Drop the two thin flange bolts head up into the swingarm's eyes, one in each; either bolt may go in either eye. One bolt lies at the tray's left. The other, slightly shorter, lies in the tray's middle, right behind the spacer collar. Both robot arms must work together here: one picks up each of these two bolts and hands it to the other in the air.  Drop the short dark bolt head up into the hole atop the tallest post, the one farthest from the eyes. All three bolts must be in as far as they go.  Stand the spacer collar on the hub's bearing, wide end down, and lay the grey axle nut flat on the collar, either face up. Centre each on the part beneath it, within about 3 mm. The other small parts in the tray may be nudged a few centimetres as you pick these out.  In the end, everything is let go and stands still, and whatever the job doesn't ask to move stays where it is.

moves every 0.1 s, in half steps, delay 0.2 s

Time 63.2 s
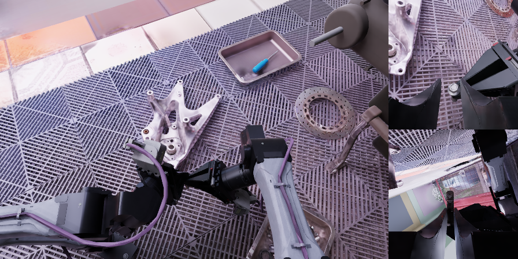C560 R497653297420560489485464408009 L495646303551534579584464460025

R497506504 L505498497
R497506504 L505498497
R499506503 L505498497
R499506503 L505498497
R499506503 L504498495
R497504504 L504498495
R497504504 L503498498
R497504504 L503498496
R497504504 L503498496
R497504504 L503498496
R499504503 L503498496499504498476
R499504503 L503498496499504498476
R501504502 L500502500501502502490
R501504502 L502500499501502502491
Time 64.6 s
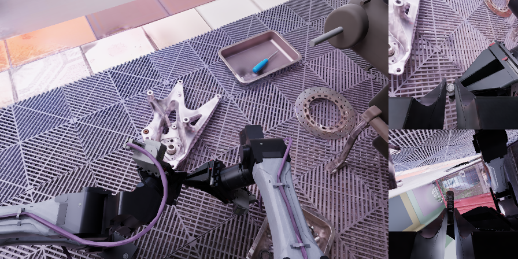C560 R497653297421560489485464408009 L495646303552534578584463460011

R501504502 L501500497501502502491
R501504502 L500500500
R501504502 L500500500
R501504502
R501504502
R501504502
R501504502
R501504502
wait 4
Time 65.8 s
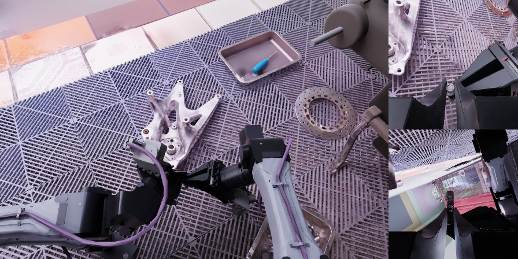C560 R496653297420559489485464408008 L495646303552534578584463460011

hold
hold
R503502501500500500540
R503502501500500500540
R502500499502498499531
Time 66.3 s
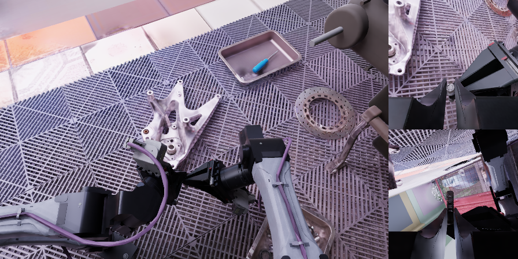C560 R496653297420559489486463408014 L495646303552534578584464459011

L496498505
L496498505502494499491
L494496506502494499491
R503500498 L496498505
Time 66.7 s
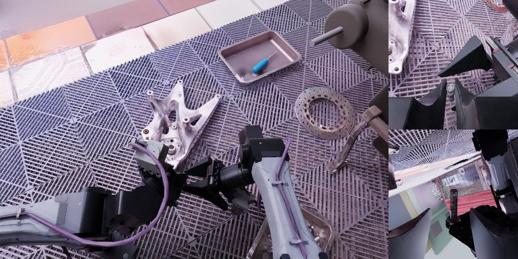C560 R496653297419558489486462408050 L496646302554535576583464458011

L496498505
R507510496501498493500 L494490510504492495491
R510520494498498488500 L492482514505488493491
R518536488495496478500 L488468523508482486491
R528552480492492470500 L482456533513476482491
